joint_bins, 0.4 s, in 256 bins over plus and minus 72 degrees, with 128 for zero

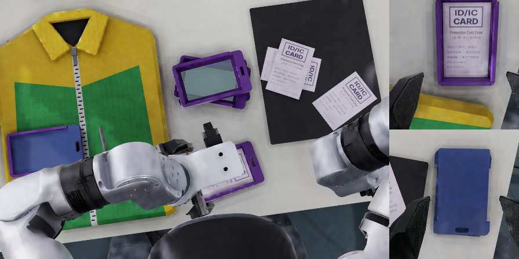R joints -96 -52 137 -35 -110 -65 17, 155 -258 43, 9 -45 -89, -98 -18 -1, 67. L joints -53 31 -58 -26 -74 85 21, 165 -2 42, 7 -33 -94, -98 -20 0, 79. Camera 93 17 987, 15 -2 -99, -14 -99 0

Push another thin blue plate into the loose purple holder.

131 130 128 132 127 130 127 210 128 129 127 128 129 127 126 249
